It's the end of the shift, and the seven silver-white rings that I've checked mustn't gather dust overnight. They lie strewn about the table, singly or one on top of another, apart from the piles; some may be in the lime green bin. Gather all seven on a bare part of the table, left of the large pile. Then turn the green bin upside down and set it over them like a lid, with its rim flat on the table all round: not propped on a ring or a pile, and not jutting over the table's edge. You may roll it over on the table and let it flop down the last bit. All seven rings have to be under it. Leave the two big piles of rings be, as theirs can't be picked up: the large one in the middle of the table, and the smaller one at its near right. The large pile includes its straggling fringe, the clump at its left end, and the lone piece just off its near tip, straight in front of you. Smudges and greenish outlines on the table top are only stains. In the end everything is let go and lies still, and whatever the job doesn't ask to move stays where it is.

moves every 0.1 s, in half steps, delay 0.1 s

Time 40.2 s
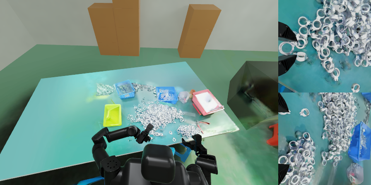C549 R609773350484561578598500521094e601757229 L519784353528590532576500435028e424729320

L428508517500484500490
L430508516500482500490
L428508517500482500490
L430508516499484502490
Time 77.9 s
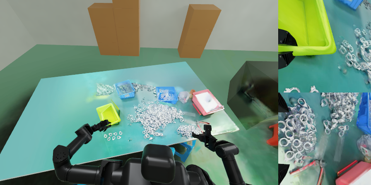C549 R635768358499574567600500502094e641726240 L425782386542573554544536418008e388694280

L505502503500470500492
L505502503500476500492
L504500505500484500492
L502500504502492501492
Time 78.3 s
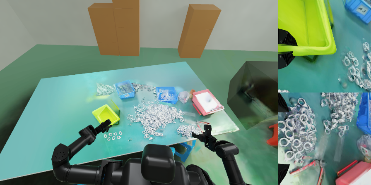C549 R635768358499574567600500502094e641726240 L425784386529574561560535428008e388691279

L502500504502498501540
L502500501500500500540
L501498503500500500534
L498496503500498500516
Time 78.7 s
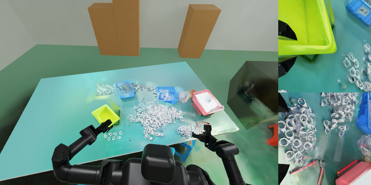C549 R635768358499574567600500502094e641726240 L426784386528574561561536429038e388691280

L499496504501500498505
L501494506
L498496503
hold
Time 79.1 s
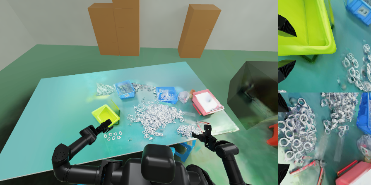C549 R635768358499574567600500502094e641726240 L426784387528574561561535429047e388691279

hold
L498496499512504489500
L497494498523510479500
L484510485523512477500
L487512484521514476500
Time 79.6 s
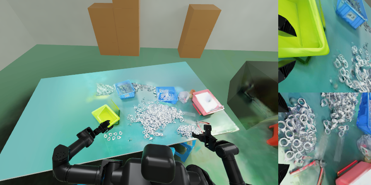C549 R635768358499574567600500502094e641726240 L427781388539562568561538431047e388692279

L488512485519514472500
L487508487519514472500
L487510491510506485500
L489512495
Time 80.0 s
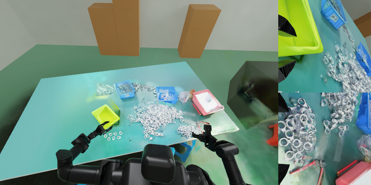C549 R635768358499574567600500502094e641726240 L425781386556543571561536430047e389703279

hold
hold
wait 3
L502502497500500500488
L505500496500502500488
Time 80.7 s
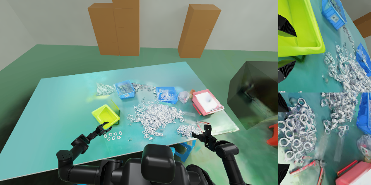C549 R635768358499574567600500502094e641726240 L425782385556542571562536430046e389704279

L505500496500502500460
L503500499500500500460
L503500499500500500471
L501500498500500500491
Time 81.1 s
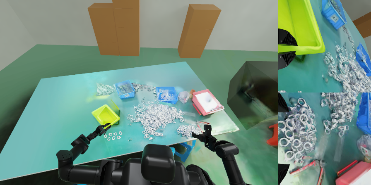C549 R635768358499574567600500502094e641726240 L425782385556542571561536430009e389704279

L501500498500502500492
L501500498500502500492
L500500500500500500492
hold
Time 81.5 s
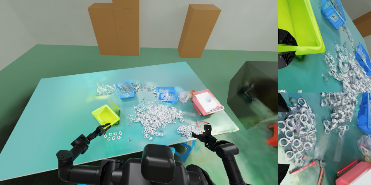C549 R635768358499574567600500502094e641726240 L425782385557542571561536430008e389703279

hold
L500484500
L500466500
L501442503
L501430503
L502454501
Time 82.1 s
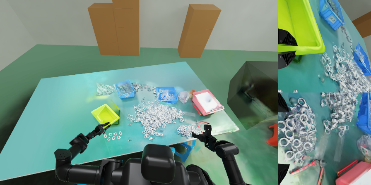C549 R635768358499574567600500502094e641726240 L425775385556543571561536429008e388698278

L503482502
L503494502
L502494504
L502494504
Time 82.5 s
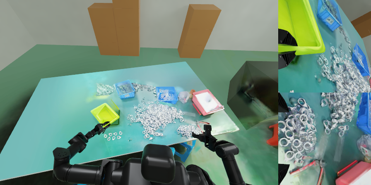C549 R635768358499574567600500502094e641726240 L425772384557543570561536429008e388693278

L502494504
L501494503
L501494503
L501494503
L501496503
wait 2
